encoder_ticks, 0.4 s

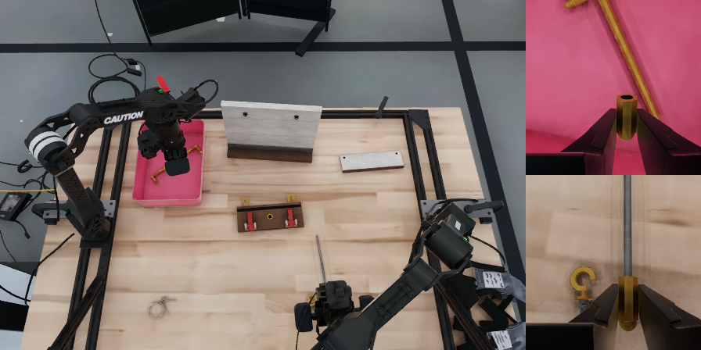R joints 41 130 97 -75 23 129, -190 -145 41, 47 5 -88, 11 -99 0, 13. L joints 45 100 63 -56 -1 -150, 204 255 61, -1 5 -100, 97 26 0, 13. Camera -305 10 1041, 41 0 -91, 0 -100 -1
2517,3525,3151,1198,2305,3511,13,2561,3186,2770,1408,2033,337,13

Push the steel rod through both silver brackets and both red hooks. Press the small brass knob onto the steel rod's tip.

2515,3492,3120,1210,2314,3478,0,2559,3165,2813,1342,2033,339,0
